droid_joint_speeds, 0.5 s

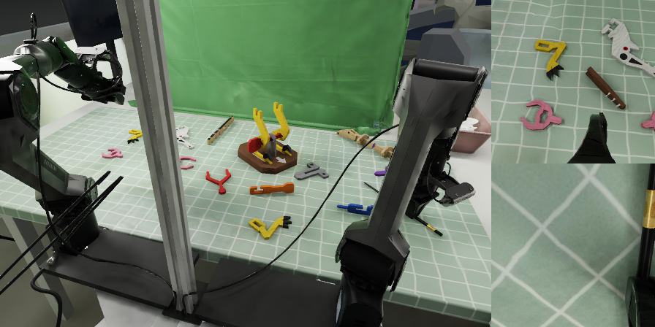R joints -24 107 -61 -3 47 114, 297 -428 14, 0 -2 -100, -71 70 -1, 5. L joints 28 55 -45 -25 41 32, 276 371 228, 75 8 -66, 11 -99 0, 42. Camera -390 -207 531, 81 25 -54, 29 -96 0

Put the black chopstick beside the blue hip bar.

[0.00, -0.01, -0.02, -0.02, -0.01, 0.00, 0.80, 0.00, 0.00, 0.00, 0.00, 0.00, 0.00, 0.57]
